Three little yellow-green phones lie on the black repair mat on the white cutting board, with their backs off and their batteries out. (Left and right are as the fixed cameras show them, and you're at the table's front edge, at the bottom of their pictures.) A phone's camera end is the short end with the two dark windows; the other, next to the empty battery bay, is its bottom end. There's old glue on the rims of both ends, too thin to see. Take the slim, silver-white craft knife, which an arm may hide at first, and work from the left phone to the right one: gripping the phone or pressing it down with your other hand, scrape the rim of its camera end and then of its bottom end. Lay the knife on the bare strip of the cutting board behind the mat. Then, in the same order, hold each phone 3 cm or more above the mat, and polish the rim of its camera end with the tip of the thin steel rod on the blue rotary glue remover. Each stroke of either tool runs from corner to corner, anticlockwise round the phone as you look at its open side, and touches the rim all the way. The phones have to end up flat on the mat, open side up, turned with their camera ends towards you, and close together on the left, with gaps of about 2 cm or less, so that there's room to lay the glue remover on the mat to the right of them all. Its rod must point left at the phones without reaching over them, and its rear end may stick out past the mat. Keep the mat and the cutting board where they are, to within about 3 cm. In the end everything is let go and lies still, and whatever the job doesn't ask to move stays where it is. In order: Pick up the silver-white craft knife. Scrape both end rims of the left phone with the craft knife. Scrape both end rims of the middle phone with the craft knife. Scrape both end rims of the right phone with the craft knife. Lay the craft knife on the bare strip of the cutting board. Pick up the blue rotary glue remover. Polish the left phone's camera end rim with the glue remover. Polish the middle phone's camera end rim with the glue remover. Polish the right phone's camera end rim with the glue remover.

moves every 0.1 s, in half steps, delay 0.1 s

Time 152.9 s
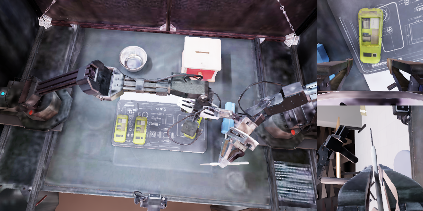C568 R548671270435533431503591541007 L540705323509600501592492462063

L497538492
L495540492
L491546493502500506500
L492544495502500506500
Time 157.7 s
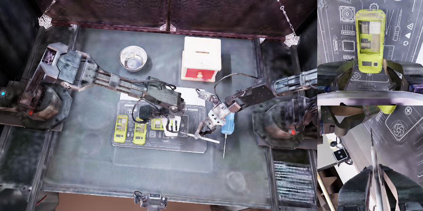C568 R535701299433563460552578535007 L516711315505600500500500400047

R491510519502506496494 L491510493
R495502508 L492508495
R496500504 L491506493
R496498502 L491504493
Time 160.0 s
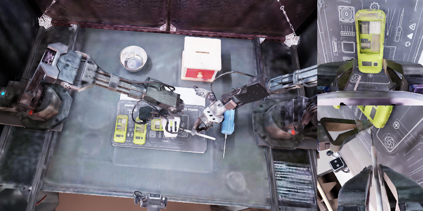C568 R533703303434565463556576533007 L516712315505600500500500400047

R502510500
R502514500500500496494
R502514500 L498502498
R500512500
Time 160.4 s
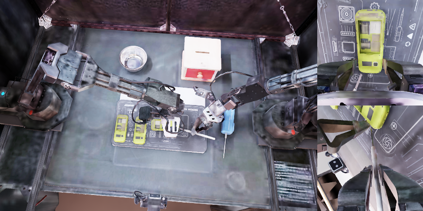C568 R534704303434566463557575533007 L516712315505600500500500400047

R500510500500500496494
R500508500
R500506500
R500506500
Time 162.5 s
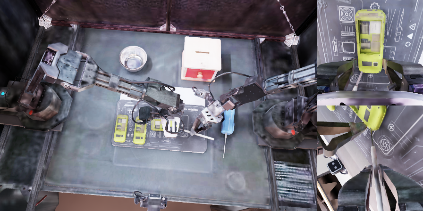C568 R533706303435566463558575532007 L516712315505600500500500400047

R499500490
R502500494
R506502496
R504502500500500500494
R504502504
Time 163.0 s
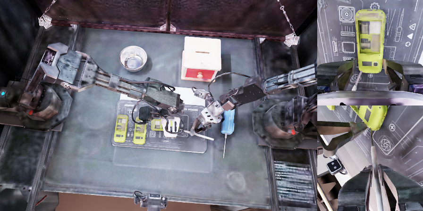C568 R533706303435567463558575533007 L516712315505600500500500400047

R505502508
R503502510500502500494
R503502512500504500494
R503502516
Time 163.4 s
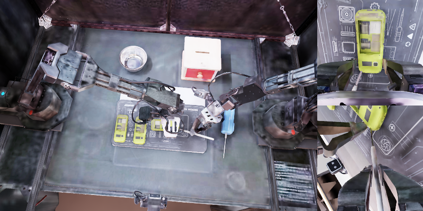C568 R533706303435566462558575533007 L516712315505600500500500400047

R503502516500506498494
R503502516
R503502516500506498494
R503502520500508500494
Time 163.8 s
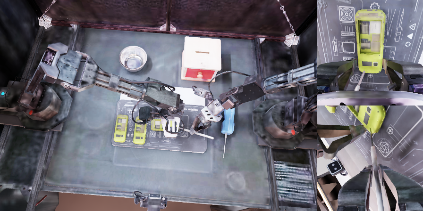C568 R533706304435566463558575532007 L516712315505600500500500400047

R503502522500508500494
R505504520500508498494
R505502514
R507504516
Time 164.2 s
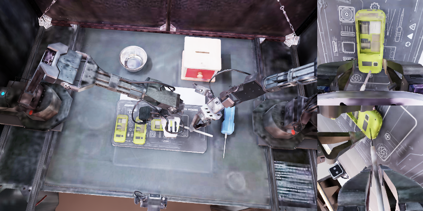C568 R532706307434566465559575530007 L516712315505600500500500400047

R505502518500506498494
R505504520500508498494
R503504520500508498494
R503502520500508498494
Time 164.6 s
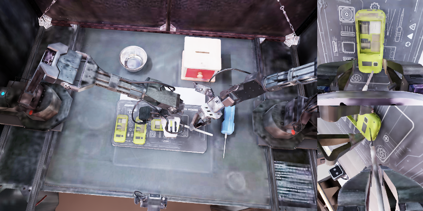C568 R532706308433566466559575530007 L516712315505600500500500400047

R505504520500508498494
R505504522502508498494
R505504522500508498494
R505504520500506498494
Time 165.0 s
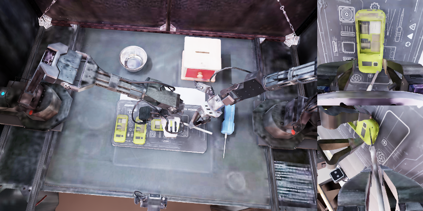C568 R532706310432566468560575528007 L516712315505600500500500400047

R503504522500508498494
R503504520500508498494
R505504520500506498494
R505504520502508498494
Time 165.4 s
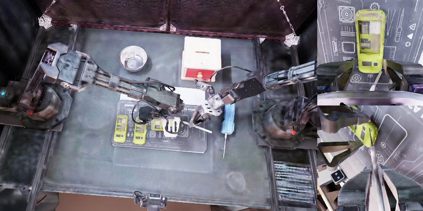C568 R532706311432566468560575527007 L516712315505600500500500400047

R509500519502508500494
R515492509
R526474500503502508494
R536462498503504512494
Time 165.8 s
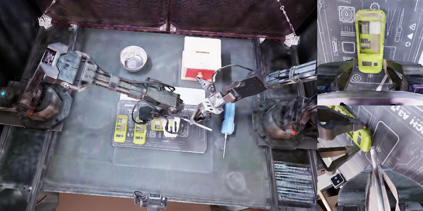C568 R534705314431567472561575526007 L516712315505600500500500400047

R534466496503502510494 L498496502
R524474498503502508494 L498492500
R514486499 L500474500
R510494497 L500462500
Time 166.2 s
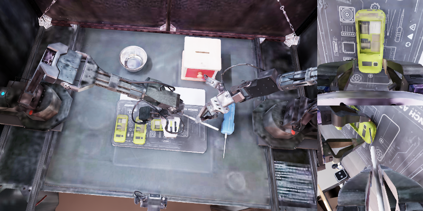C568 R538701314427564474558577526007 L516712314505600500499500400047

R508498497 L504456504500494498490
R506498500 L513450515500486494490
R506500500 L515452521499454492490
R504498500 L513460521499426492490
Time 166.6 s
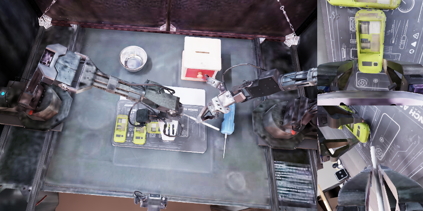C568 R538700314427564474558577526007 L512711312500600500504500400047

L507464522500398494490
L501468522500382494490
L495472520500374496490
L493474520500374496490
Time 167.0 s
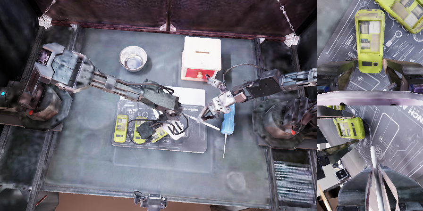C568 R539700314427563474558577526007 L510709312498600501571502430047

L493476520502372496490
L493474522502372496490
L493474520502372496490
L495474518502372494490
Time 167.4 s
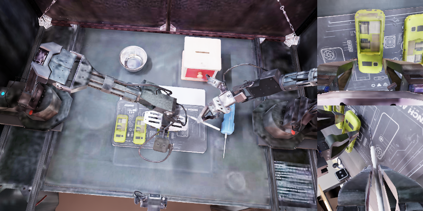C568 R539700314427563474558577526007 L506709311496600501600504494047

L495474520504370494490
L495474518504370496490
L495476520504370496490
L495476518506370496490
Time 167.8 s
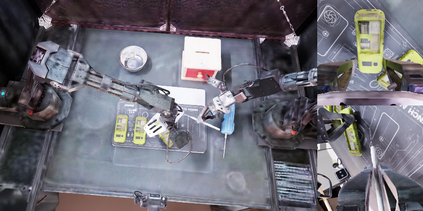C568 R539700314427563474558577526007 L502709311493600500572505569047

L499478522506386496490
L502478524506402494490
R498502494 L508480524504436494490
R495504490500496500494 L514480525501462492490
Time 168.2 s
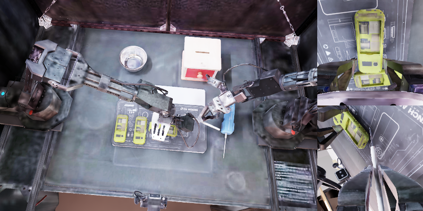C568 R539700314427563474558577526007 L499709311490600499513502599047

R486510469500486498494 L518490525501480492490
R476514445498476496494 L520498527501488490490
R470512440500474498494 L520508527501492490490
R470510442500476498494 L518514525501494492490
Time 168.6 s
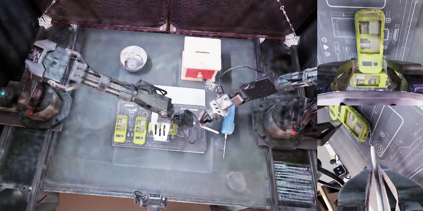C568 R537702309430564469558576528007 L499710310491600499504501600047

R477504461500484500494 L520512527502494494490
R485500479500490500494 L518510527502494494490
R489498491 L518506527502494496490
R491498493 L516504527502494496490
